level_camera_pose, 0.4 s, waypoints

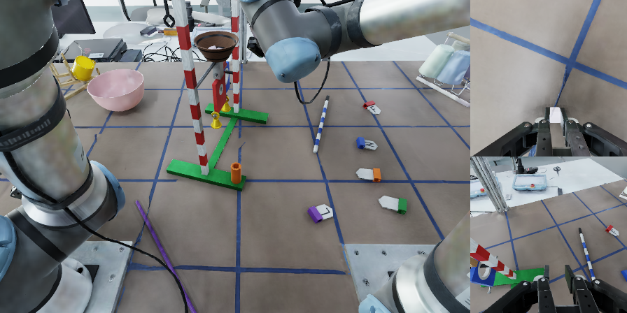R 110 325 656, 25 75 62, 93 -1 -37, 28. L -472 563 369, 0 100 0, 94 0 35, 18. Camera 579, -1 73 68, 100 2 0
R528581414525575562593499463028 L382641342500600500594500535018

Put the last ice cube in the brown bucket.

R547615399531557576593500463028 L382641342500600500594500535000
